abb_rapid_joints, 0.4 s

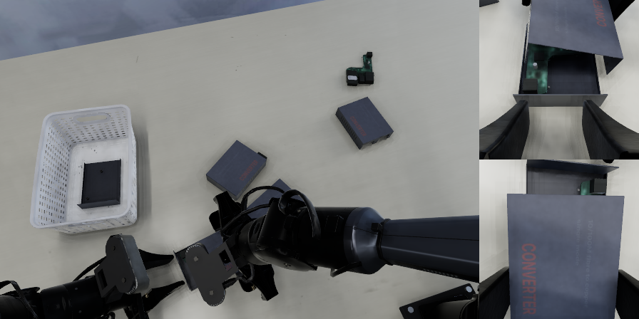R joints 58 101 -51 1 26 -48, 203 -2 42, 20 23 -95, 94 22 25, 74. L joints -10 105 -16 73 -51 -8, 195 106 22, 16 -77 -61, -98 -21 1, 40. Camera 66 21 620, 45 -12 -88, -25 -97 0
T_ROB_R: MoveAbsJ [58.4,101.0,-50.8,1.2,25.7,-48.1], vmax, fine, tool0;
T_ROB_R: g_MoveTo 73.7;
T_ROB_L: MoveAbsJ [-10.4,105.0,-15.8,73.2,-51.3,-8.4], vmax, fine, tool0;
T_ROB_L: g_MoveTo 39.7;

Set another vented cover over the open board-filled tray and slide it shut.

T_ROB_R: MoveAbsJ [56.7,103.8,-52.5,5.1,25.2,-52.4], vmax, fine, tool0;
T_ROB_R: g_MoveTo 61.7;
T_ROB_L: g_MoveTo 40.1;
